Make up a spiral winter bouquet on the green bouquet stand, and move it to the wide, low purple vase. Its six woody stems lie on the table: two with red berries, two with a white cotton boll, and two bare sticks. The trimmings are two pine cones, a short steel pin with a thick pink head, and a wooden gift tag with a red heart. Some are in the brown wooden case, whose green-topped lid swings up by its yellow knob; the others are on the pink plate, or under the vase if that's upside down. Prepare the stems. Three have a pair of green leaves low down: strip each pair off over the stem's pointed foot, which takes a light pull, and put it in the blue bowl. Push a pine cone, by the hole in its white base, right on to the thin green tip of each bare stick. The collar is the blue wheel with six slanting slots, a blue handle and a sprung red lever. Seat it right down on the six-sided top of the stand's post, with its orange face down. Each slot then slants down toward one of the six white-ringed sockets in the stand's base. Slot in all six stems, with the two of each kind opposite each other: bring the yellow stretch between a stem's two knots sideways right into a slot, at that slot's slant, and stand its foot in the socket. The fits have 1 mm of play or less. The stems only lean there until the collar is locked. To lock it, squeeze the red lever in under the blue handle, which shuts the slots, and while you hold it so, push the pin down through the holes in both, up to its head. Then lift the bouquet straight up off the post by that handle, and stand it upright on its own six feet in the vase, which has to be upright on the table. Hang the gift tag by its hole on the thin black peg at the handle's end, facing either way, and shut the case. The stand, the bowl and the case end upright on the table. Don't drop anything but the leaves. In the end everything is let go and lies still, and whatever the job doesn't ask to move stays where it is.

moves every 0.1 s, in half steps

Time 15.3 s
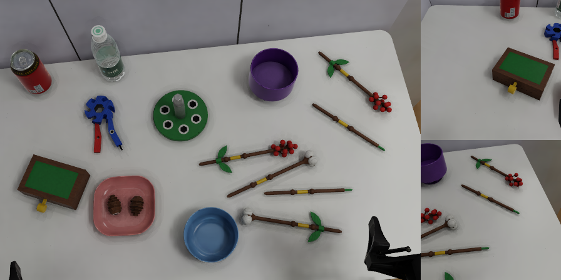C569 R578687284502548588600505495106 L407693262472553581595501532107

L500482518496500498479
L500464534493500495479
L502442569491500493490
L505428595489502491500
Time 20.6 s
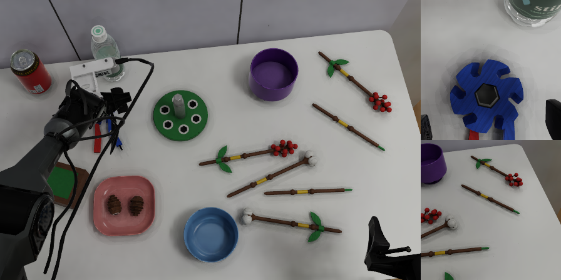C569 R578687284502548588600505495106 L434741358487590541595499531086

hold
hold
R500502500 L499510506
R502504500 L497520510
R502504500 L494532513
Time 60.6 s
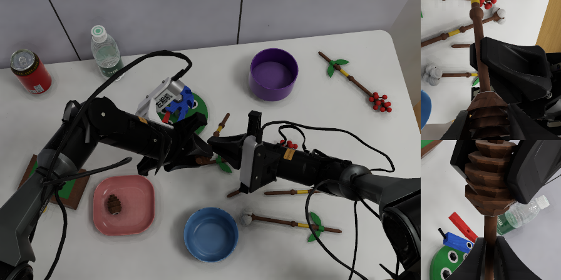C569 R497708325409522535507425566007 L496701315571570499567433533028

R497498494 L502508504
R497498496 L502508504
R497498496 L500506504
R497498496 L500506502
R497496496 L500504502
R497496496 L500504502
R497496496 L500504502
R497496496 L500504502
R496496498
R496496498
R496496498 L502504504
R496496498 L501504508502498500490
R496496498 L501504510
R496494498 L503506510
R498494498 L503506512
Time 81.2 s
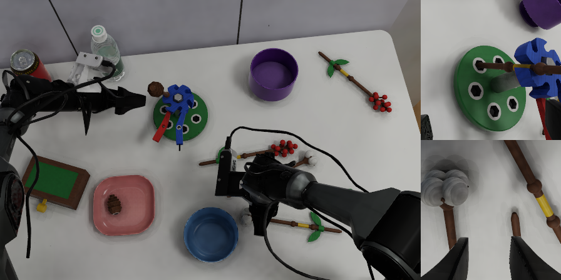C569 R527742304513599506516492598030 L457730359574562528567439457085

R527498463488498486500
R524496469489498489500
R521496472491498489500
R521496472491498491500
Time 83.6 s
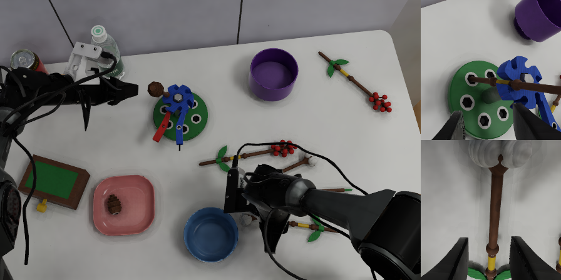C569 R533745295522597495514501599030 L458718360570563534571445456037

R505544505 L517416478507492511500
R507542505 L518422468505492509500
R507538507 L518428466503492508500
R507532507 L530448451499494512500
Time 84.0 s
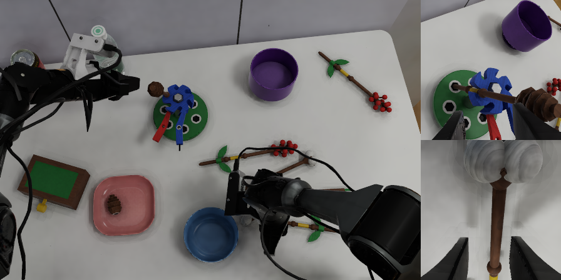C569 R534750295522598495515501599030 L460706356567564538574448457037

R505528505 L540468438492496515500
R505524505 L540482436490500517500
R505518505 L544498435488500517500
R505514505 L546508433488498517500
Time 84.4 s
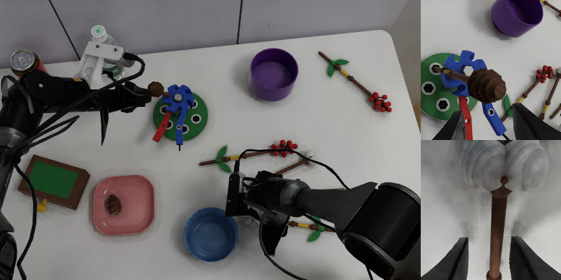C569 R534752295521598496515501599030 L468702346560572534579452461037

R505512505 L546514437490496517500
R505510505 L549510445494496513500
R503510504 L550504456497496508500
R503510504500500498471 L534500472
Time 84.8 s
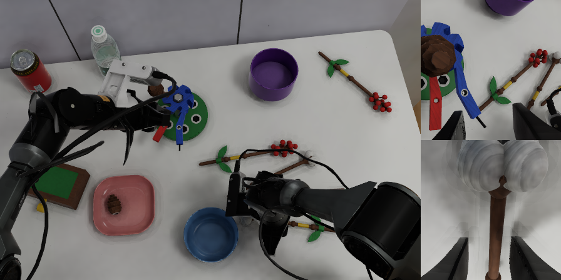C569 R534753295522598496515501599023 L476703337555577531582455465037

R503508504500500498471 L516498486
R502504502500500500485 L502496496
R502504502500500500494 L500496498
R502502502500500500494 L500496498
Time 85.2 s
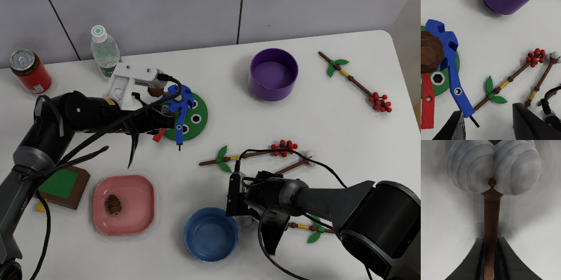C569 R535753295522597496515501599008 L477703336555577532583456466037

R502502500500500500494
hold
hold
hold
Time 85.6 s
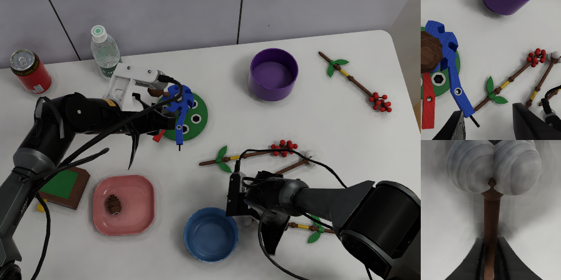C569 R535753295522597496515501599008 L477703336554577532583456465037

hold
R502488500
R500474500
R500456500
R498436500
R494434499
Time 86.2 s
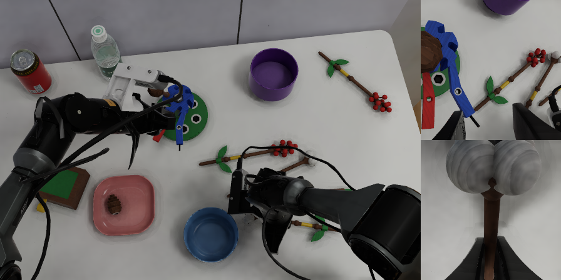C569 R536749296523597496515500599008 L477703336554577532583456465037

R492440497
R486456500497508506494
R479468504497516508494
R464468512494528515494
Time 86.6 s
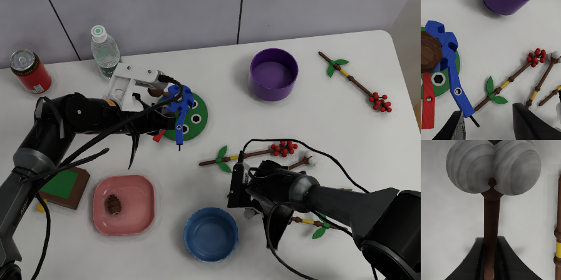C569 R535744297523597495519501598008 L477703336554577532583456465037

R455466519494538519494
R441464525493540525494
R432462528494540530494
R424462531494538532494
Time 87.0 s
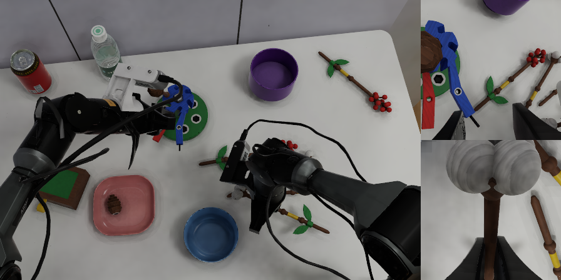C569 R528740302510599490538506592008 L477703336554577532583456465037

R420458533496534534494
R434464526497526528494
R434460526499522528494
R428454530498524530494
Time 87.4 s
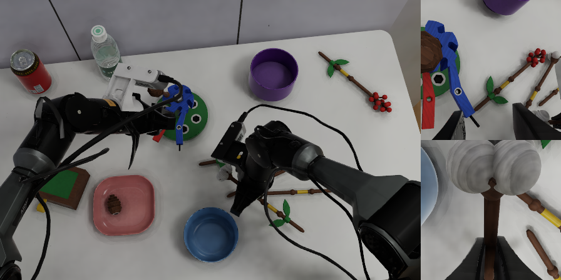C569 R517735308492599489553514584008 L477703336554577532583456465037

R432456528499520528494
R432450530498522530494
R429444534498522534494
R436446529498520530494
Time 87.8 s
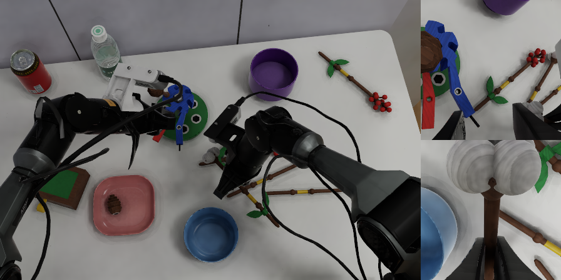C569 R508730314477597490560523577008 L477703336554577532583456465037

R436440533494522532494
R433434536492526535494
R449444526492520529494
R452442529490520529494
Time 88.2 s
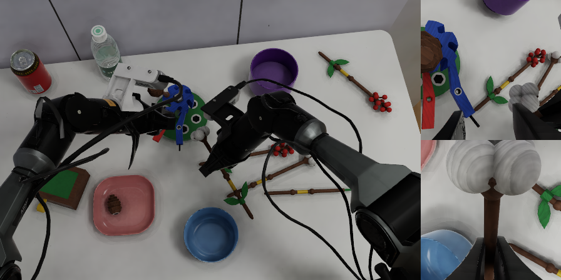C569 R501724321461592492566534567008 L477703336554577532583456465037

R452440534486524531494
R450438548484528536494
R451440555481530538494
R454448563483530538494
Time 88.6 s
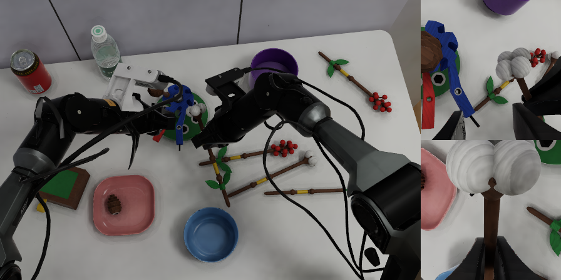C569 R495718330446584493570550551007 L477703336554577532583456465037

R455452569484530536494
R464460548490522529494
R466460550490522529494
R464458562490524533494
